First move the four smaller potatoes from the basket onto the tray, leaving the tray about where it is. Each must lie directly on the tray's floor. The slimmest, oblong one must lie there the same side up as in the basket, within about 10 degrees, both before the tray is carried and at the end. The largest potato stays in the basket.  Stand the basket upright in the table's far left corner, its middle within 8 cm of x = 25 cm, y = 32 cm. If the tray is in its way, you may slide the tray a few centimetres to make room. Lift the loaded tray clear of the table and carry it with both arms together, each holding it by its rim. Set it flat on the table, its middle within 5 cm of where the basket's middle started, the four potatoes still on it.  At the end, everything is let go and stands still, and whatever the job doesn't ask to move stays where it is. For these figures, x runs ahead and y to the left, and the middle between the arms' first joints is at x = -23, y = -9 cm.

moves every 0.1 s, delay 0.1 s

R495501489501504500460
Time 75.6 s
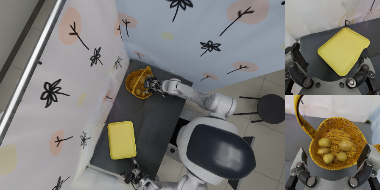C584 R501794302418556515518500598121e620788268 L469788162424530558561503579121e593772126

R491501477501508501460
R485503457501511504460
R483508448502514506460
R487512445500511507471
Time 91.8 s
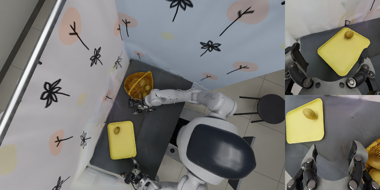C584 R482810257432565466491538592076e599785281 L469788162424530558561503579121e593772126

R524521551496503498500
R508528551496502496500
R497531551495502494500
R485519538497501494500
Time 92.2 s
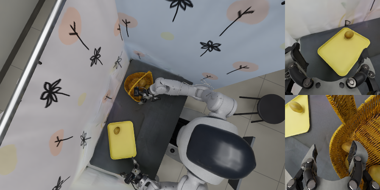C584 R490819277434565463494544589076e607784286 L469788162424530558561503579121e593772126

R479509525499500493500
R484500509500500497500
R493497502
hold
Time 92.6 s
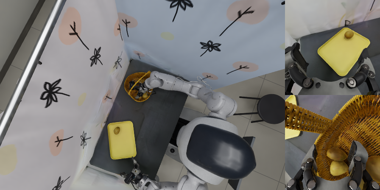C584 R484822286438569463498546589076e598782290 L469788162424530558561503579121e593772126

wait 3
R505509499502499499500
R510517499504499498500
R513522497503500496500
R514522496501500495500
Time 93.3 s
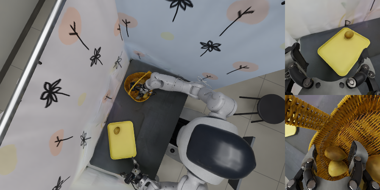C584 R486827285440572465498543590076e599782290 L469788162424530558561503579121e593772126

R512518496500500496500
R510515497499500496500
R505508499
R502503500
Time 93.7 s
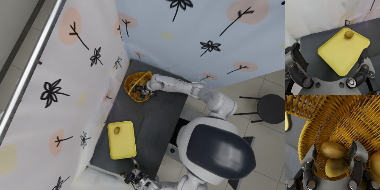C584 R490833284444575465501543590076e601783289 L469788162424530558561503579121e593772126

hold
hold
R500500500500500500494
R500500500500500500494
R500500500500500500488
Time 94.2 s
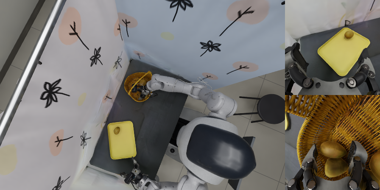C584 R490833284444575465501543590071e601783289 L469788162424530558561503579121e593772126

R500500500500500500488
R500500500500500500488
R501501501500500500488
R501501501500500500494
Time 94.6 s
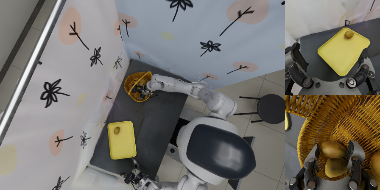C584 R490833283444575464501543590064e601783289 L469788162424530558561503579121e593772126

R500501501500500500494
R499496502500500500494
R498492503500501500504
R498482503501503502500
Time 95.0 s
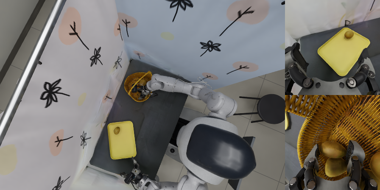C584 R491833284445575465502543590064e602783289 L469788162424530558561503579121e593772126

R497473502501505504500
R502463495502509507500
R508455489503512509500
R509457476502507507500
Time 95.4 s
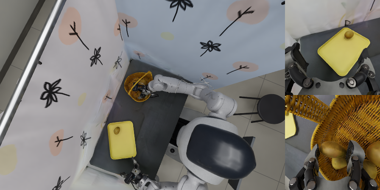C584 R491819283435572476511540591064e606784287 L469788162424530558561503579121e593772126

R507464468501502504500
R497478456501498501500
R488490448500495500500
R478501441498494500500e474502489
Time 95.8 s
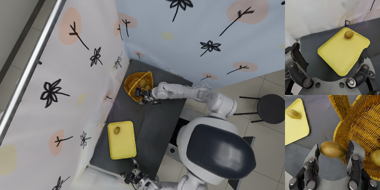C584 R492811271433571478511539592064e608785283 L469788162424530558561503579121e593772126

R473508440498494499500e468502485
R472512438499493498500
R471511437498494498500
R471511437498494498500
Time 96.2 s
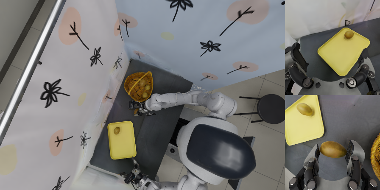C584 R481816244438573471504540591064e594786275 L469788162424530558561503579121e593772126

R471511437498494498500
R471508437498494498500
R471505437498494497500
R476506448498495498500
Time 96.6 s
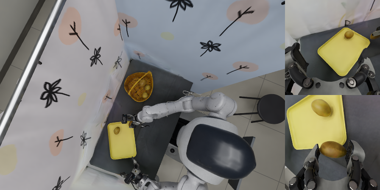C584 R471821223443575465499542591064e582783265 L469788162424530558561503579121e593772126

R480509459499496499500
R489516476
R494518486
R498511495
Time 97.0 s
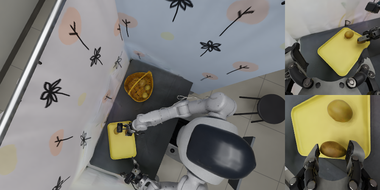C584 R465828209446575463496542590064e573779257 L469788162424530558561503579121e593772126

R499502497
R498497498
R499497498
R499497499
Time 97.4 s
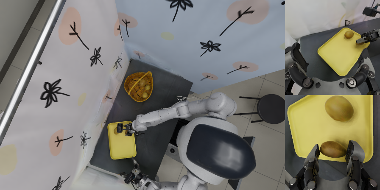C584 R465829209446576462496542590064e572779256 L469788162424530558561503579121e593772126

R498497499
R499498499
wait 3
R499506500
R499513501
R500516502500499499500
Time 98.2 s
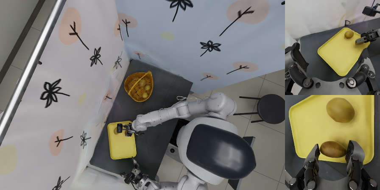C584 R464831208446575462496543590064e572779256 L469788162424530558561503579121e593772126

R500513502
R500506501
hold
hold
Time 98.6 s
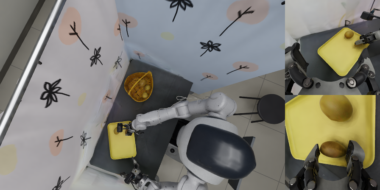C584 R464834209447575461495543590064e572778256 L469788162424530558561503579121e593772126

hold
R500501500500500500514
R500501500500500500509
R500501500500500500505
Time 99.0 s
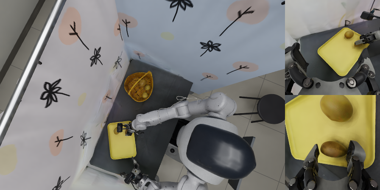C584 R464834209446575461495543590070e572778256 L469788162424530558561503579121e593772126

hold
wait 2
R501497502
R502493504
R504488508
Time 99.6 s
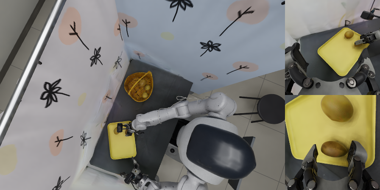C584 R464833209446575461495543590073e572779256 L469788162424530558561503579121e593772126

R506486511500501500500
R511484522502505500500
R515483532504508500500
R520485545505511500500e525512524
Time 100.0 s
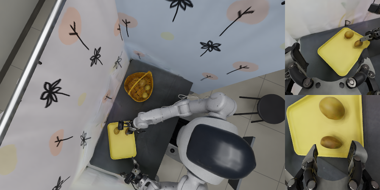C584 R467827215445576465499542591073e576781260 L469788162424530558561503579121e593772126

R524487554507514500500e529511526
R526486557508514500500
R527482554507513500500
R525481555507513499500
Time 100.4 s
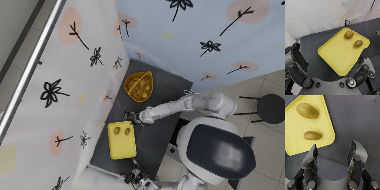C584 R478819240440579486520532593073e587785270 L469788162424530558561503579121e593772126

R525482556507513498500
R524486558506512498500
R524490559505512499500e521501517
R525500559504511498500e524501512
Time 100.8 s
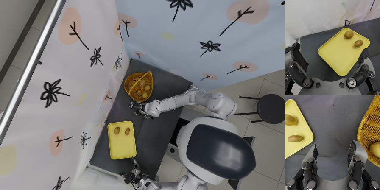C584 R486814260441581502535524590073e594785279 L469788162424530558561503579121e593772126

R526508556502509496500
R524517552502507493500
R520522546503506492500
R511522530502504490500
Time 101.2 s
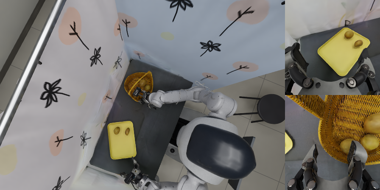C584 R495818282447584511547518586073e601785284 L469788162424530558561503579121e593772126

R502520517502502489500
R496508508502501495500
R498501502
hold
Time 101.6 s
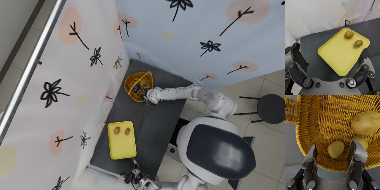C584 R497824288457589515552511585073e598783287 L469788162424530558561503579121e593772126

hold
R503509499497500496494
R506518499494500493494
R506523500494501491491
R506523499493501490494
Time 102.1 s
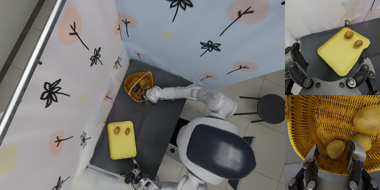C584 R499829288463592510552512584067e597783287 L469788162424530558561503579121e593772126

R504519498494500492500
R503514500496500494500
R501507499498500497500e495496508
Re498496508
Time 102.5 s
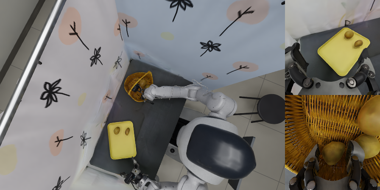C584 R500837286473596502554513583063e594782287 L469788162424530558561503579121e593772126

R500500503
hold
hold
hold
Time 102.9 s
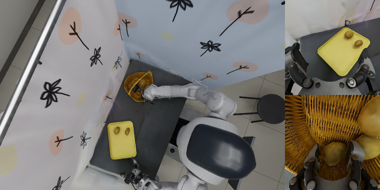C584 R500837287473596503554513583063e593782288 L469788162424530558561503579121e593772126

hold
R500500500500500500494
R500500500500500500494
R500500500500500500488
R500500500500500500488
R500500500500500500488
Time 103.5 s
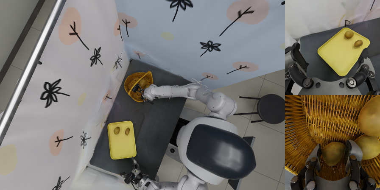C584 R500837287473596503554512583055e593782288 L469788162424530558561503579121e593772126

R500500500500500500494
R500500500500500500494
R499496500500500500494
R498491501500500501504
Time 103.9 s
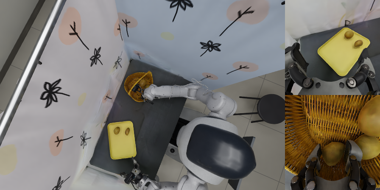C584 R500836287473596503554512583054e594782288 L469788162424530558561503579121e593772126

R496484500501500505500
R494479499501499508500
R493477497502498512500e516500508
R492476495503498516500e521501506
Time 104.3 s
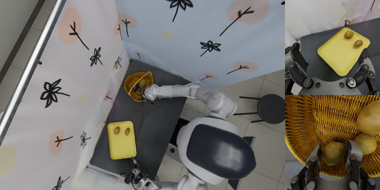C584 R497828286462592504551517584054e597782289 L469788162424530558561503579121e593772126

R492475492504497516500
R492475488503496516500
R487470479503492516500
R485468472503488514500
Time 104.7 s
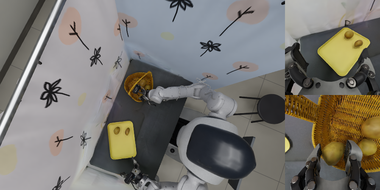C584 R493817282441581506540523588054e602783289 L469788162424530558561503579121e593772126

R482476461503484510500
R481487453502482506500
R481499444502481504500
R481507440502482503500
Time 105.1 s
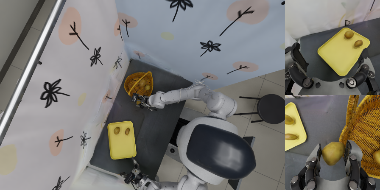C584 R485811263433574492514523596054e600784286 L469788162424530558561503579121e593772126

R483512437502482502500
R483512437502482502500
R483511436502483501500
R483509436503483500500
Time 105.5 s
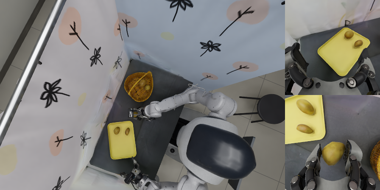C584 R480816241435573479492520598054e592784281 L469788162424530558561503579121e593772126

R483507435503483500500
R484506435502484500500
R485504435502484499500
R485503435502483499500
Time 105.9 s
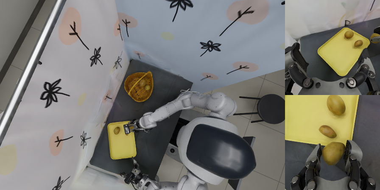C584 R474821212443575466466516593054e577780269 L469788162424530558561503579121e593772126

R484500434502484499500e465481461
R484500435503485498500e464476458
R486504443502487498500
R489509454501489499500
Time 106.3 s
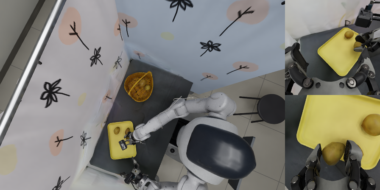C584 R468823187454577457447515584054e565773256 L469788162424530558561503579121e593772126

R494516473501494499500
R497518486501497499500
R499511494
R500503498
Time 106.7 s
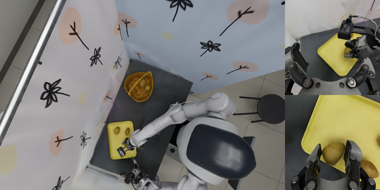C584 R467830180457579455443515581054e559768248 L469788162424530558561503579121e593772126

R500498498
R500498499
R500498499
hold
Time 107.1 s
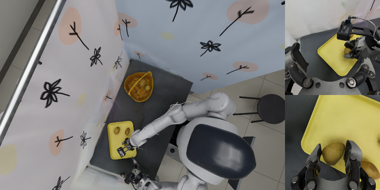C584 R466829179457578455442514580054e559767248 L469788162424530558561503579121e593772126

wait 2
R500507500
R499514500
R500515500
R500511500
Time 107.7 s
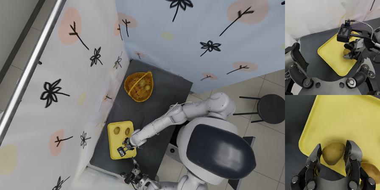C584 R466833179457578455442515580054e559767247 L469788162424530558561503579121e593772126

R500505499
hold
hold
hold
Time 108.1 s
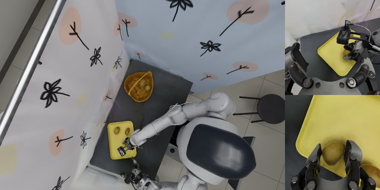C584 R466835179457578455442515580054e559766246 L469788162424530558561503579121e593772126

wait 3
R500500500500500500514
R500500500500500500509
R500500500500500500505
hold
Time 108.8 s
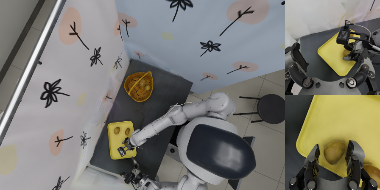C584 R466835179457578455442515580064e559766246 L469788162424530558561503579121e593772126

hold
hold
R500496502
R501493503
